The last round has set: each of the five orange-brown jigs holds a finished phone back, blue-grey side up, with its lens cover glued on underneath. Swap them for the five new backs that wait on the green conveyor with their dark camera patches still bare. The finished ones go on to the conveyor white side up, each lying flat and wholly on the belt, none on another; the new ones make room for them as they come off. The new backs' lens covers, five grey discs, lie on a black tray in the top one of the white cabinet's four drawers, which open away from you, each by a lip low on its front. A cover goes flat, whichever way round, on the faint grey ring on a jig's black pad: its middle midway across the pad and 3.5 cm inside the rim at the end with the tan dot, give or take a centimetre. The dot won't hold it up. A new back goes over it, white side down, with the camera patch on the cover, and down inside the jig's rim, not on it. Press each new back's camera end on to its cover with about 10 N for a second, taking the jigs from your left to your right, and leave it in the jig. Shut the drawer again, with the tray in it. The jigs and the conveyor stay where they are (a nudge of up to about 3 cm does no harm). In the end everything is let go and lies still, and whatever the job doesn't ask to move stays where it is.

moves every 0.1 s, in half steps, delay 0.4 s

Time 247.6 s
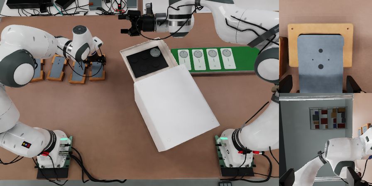C570 R465662397400500497500600499089e607616322 L418757394500600499600500505090e385611314

L503502499
hold
hold
hold
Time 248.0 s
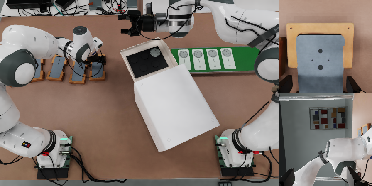C570 R465662397400500497500600499089e607616322 L418758394500600500600500505090e385611315

hold
L499500497500500500491
L499500497500500500491
L499500497500500500487
L498500499500500500494
L498504499500500500494
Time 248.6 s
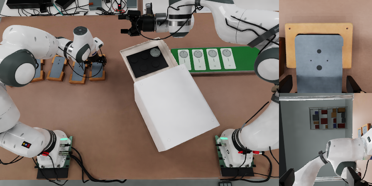C570 R465662397400500497500600499089e607616322 L418758394500600500600500505090e385611315

L498508499
L498510499
L500512500
L499510502500500500491
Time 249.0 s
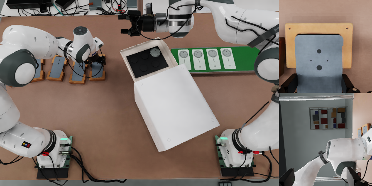C570 R465662397400500497500600499089e607616322 L418758394500600500600500505076e385611315

L499508502500500500491
L500500500
L500500500500500500504
hold
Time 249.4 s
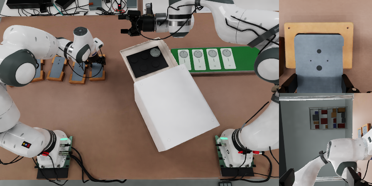C570 R465662397400500497500600499089e607616322 L418758394500600500600500505075e385612315

hold
hold
hold
L500498500
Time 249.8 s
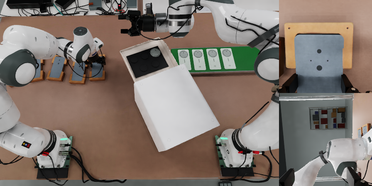C570 R465662397400500497500600499089e607616322 L418758394500600500600500505075e385611315

L501494498
L501494498
L500494500
L500494500
L500494500
L500496500
L500500500
L500504500
L500506500
L499506502500500500489
L499506502500500500489
L499506502500500500490
L499506502500500500492
L499506502500500500492
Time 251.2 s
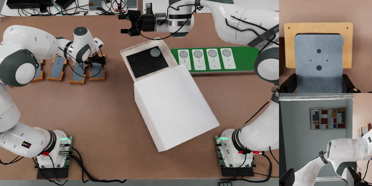C570 R465662398400500497500600499089e607616322 L418758394500600500600500505077e385611315

L499506502500500500492
L499506502
L499506502
L499506502
L499506502
L499500502
L499494502
L499476502
L499458502
L507428504500500491490
L516396504500500482490
L532362503500500466490
L544340503499502450490
L555324502499504434490
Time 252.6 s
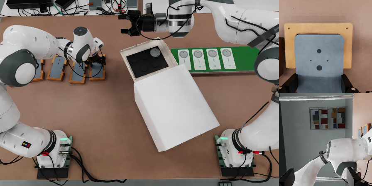C570 R465662398400500497500600499089e607616322 L418758394500600500600500505073e385611315

L563316502501506421490
L570312501502506415490
L578310503504506412490
L586308509507506411490
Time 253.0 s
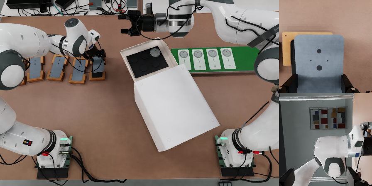C570 R465662398400500497500600499089e607616322 L425742398517598502598482506073e380606309

L594306516508506409490
L596302519508506407490
L594300523509504405490
L593302525511504406490
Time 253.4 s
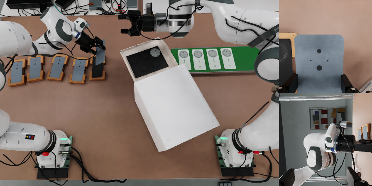C570 R465662398400500497500600499089e607616322 L434718400557582502582444507073e373600301

L591304525512502409490
L591328525513502421490
L590348527512502430490
L586384525512502448490
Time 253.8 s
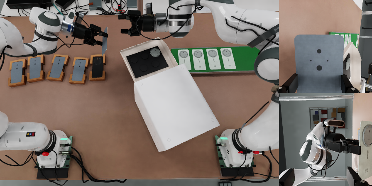C570 R465662398400500497500600499089e607616322 L447693402587549502549413506073e370599299

L578408523511502458490
L559432520511500472490
L543444516510500481490
L527452514510500485490
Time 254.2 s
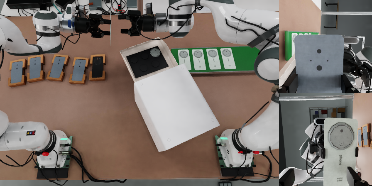C570 R465662398400500497500600499089e607616322 L459672403599515503515401505073e369600301

L518454512509498487490
L514454512511498488490
L515456510511498488490
L515456510511498488490
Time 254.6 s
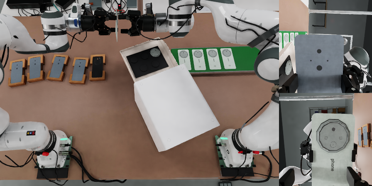C570 R465662398400500497500600499089e607616322 L467668405600506502506400505073e370602305

L516456508508498489490
L515464506507500490490
L512476502506500494490
L509488500
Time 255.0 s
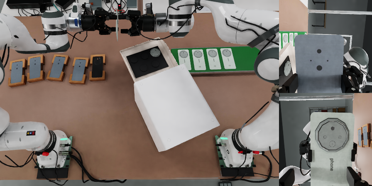C570 R465662398400500497500600499089e607616322 L467667405600505502505400504073e370602305

L507496499
L504500500
L504502500
L504502502
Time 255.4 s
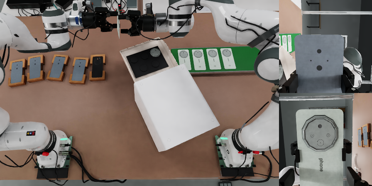C570 R465662398400500497500600499089e607616322 L470662406600500503500400501073e370602305

L502502501
L501504503
L501504503
L501504503
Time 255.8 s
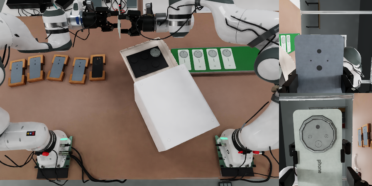C570 R465662397400500497500600499089e607616322 L471662406600500503500400500073e370602305

L501504503
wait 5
R500500500500500500476
R500500500500500500476
R500500500500500500477
R500500500500500500491
R500500500500500500492
R500500500500500500492
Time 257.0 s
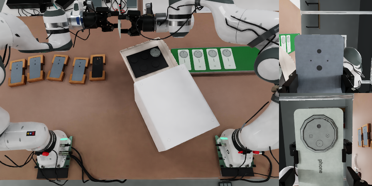C570 R465662398400500497500600499081e607616322 L471662406600500503500400500073e370602306

L498500499500500500517
R500500500 L498500499500500500517
R511500501 L498500499500500500517
R521502502501500498490 L498500499500500500506
R557508503502500492490 L501502498503502504500
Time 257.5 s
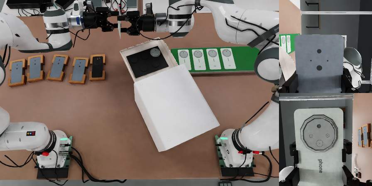C570 R465662398400500497500600499074e607616322 L471662406600500503500400500073e370602306

R595514505500500487490 L506502497503504506500
R643526503501500478490 L518508491509512516500
R680532498499500468490 L528516485515518526500
R706536492498502461490 L541524479522526539500
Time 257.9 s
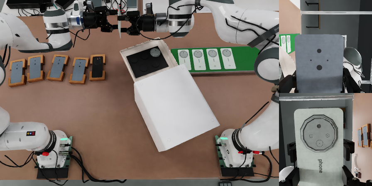C570 R465662398400500497500600500074e607615322 L471662406600500503500400500090e370602306

R716538485499502454490 L548528478526530545500
R716540481498504452490 L555532477529534552495
R713540479498504452490 L559534479530536554495
R711544478498504453490 L559536482531536557493
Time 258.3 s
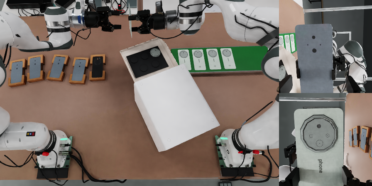C570 R482667402400509496509600501074e613612319 L474663405600507499507400494090e372602306

R708546479497504455490 L558536485531536557500
R705550480497506455490 L556538489532534555500
R701552480497506458490 L555540491532534555500
R697554478497506458490 L553542494534532555500
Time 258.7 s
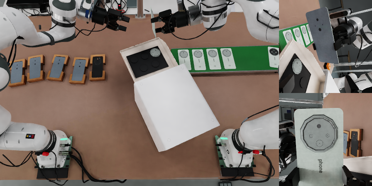C570 R512674404405531496531595503074e620603309 L482667400593533485529408474085e375603306

R694554476497506458490 L552542496534532555500
R692558475497506458490 L549542497536530555494
R689558473497506458490 L548540498538530556494
R686562470498506461490 L547540498538530556492
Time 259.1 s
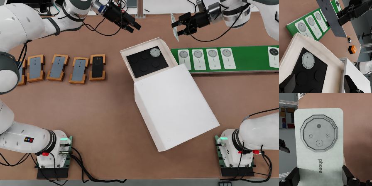C570 R541684405415552497552585504074e624599302 L492671395576561478546425451083e382606308

R684566469498506461490 L545538497538530556500
R682568468499506459490 L540540501538528556500
R683572470502506458490 L538542504536526555500
R680572473502506458490 L531546510532522551500
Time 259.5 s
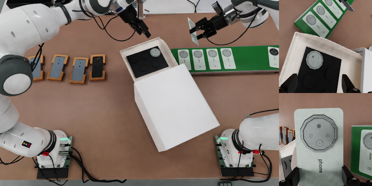C570 R570695405429570497570571504074e627598299 L503676391553583481551451429077e391610311

R678572472502506458490 L526550516530518545500
R677574474501506460490 L513558523523512537500
R678576477501506460490 L502564526517508532500
R678580481501506460490 L489570528509502525500
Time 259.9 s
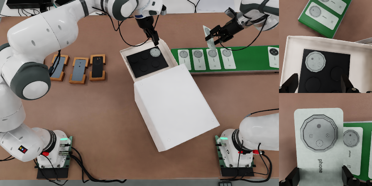C570 R598708404446584497584554504074e630598299 L512681386528596492546479414074e403617311

R677584483501506460490 L480574530504498522500
R674586484500506462490 L474574532503496520500
R672588483500506462490 L472574528501496519500
R653586484502508467490 L473562526502496517500
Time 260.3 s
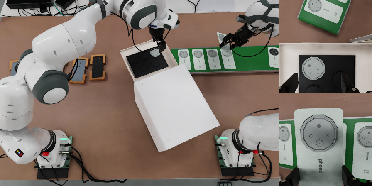C570 R625720402466594498594534505074e633598300 L518689384513599500538495408074e414626312

R635584484502508471490 L472550523503496515500
R599580484501506478490 L473530522504496514500
R571574486499506484490 L473516522505496512500
R539556487500506491490 L473504522506496510500
